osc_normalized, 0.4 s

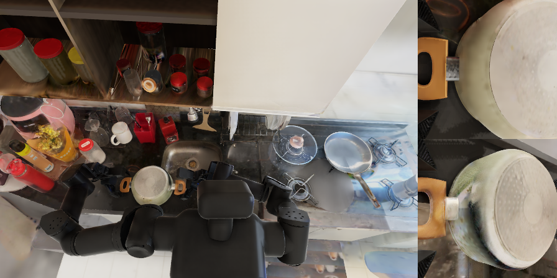R 299 200 15, 0 64 -77, 100 0 0, 103. L 292 470 10, 0 -41 -91, -100 0 0, 103. Camera -107 37 1271, 49 1 -87, 5 -100 2

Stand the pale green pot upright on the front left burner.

[0.000, 0.007, -0.032, -0.004, 0.001, 0.008, -0.21, -0.001, -0.005, -0.037, -0.009, 0.008, -0.003, -0.23]
